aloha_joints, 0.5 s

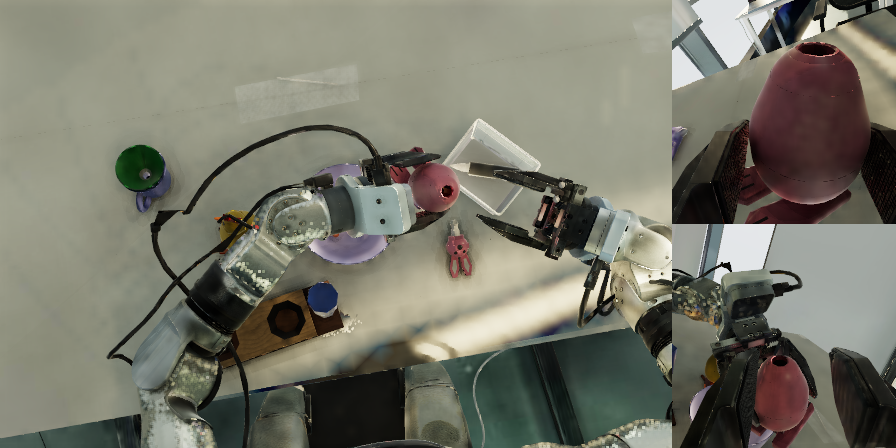R joints -33 -79 54 12 91 -58 63, 280 -167 211, 40 89 23, 83 -45 32, 40. L joints -64 24 -45 15 -26 5 -37, 315 -123 152, 15 -96 -24, -92 -5 -39, 54. Camera 146 16 822, 21 -3 -98, -16 -99 0
[-1.109, 0.425, -0.787, 0.261, -0.447, 0.081, -0.644, 0.66, -0.570, -1.379, 0.937, 0.211, 1.592, -1.021, 1.098, 0.49]

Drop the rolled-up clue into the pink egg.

[-1.109, 0.425, -0.787, 0.261, -0.447, 0.081, -0.644, 0.16, -0.538, -1.608, 0.922, 0.238, 1.429, -1.163, 0.912, 0.80]
